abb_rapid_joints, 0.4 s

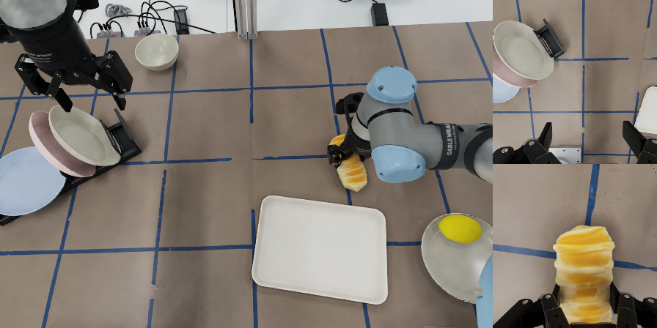R joints 89 -69 116 -137 -90 -10, 522 -253 24, 0 0 -100, 14 -99 0, 60. L joints -89 -93 -84 -99 91 0, 491 253 349, -11 2 -99, 0 -100 -2, 88. Camera 173 -15 785, 42 3 -91, -2 -100 -4
T_ROB_R: MoveAbsJ [88.6,-69.1,116.1,-137.3,-90.0,-10.1], vmax, fine, tool0;
T_ROB_R: g_MoveTo 59.8;
T_ROB_L: MoveAbsJ [-89.0,-93.3,-84.1,-99.0,90.8,0.1], vmax, fine, tool0;
T_ROB_L: g_MoveTo 88.2;

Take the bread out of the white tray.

T_ROB_R: MoveAbsJ [88.5,-68.3,116.4,-138.5,-90.0,-10.2], vmax, fine, tool0;
T_ROB_R: g_MoveTo 20.2;
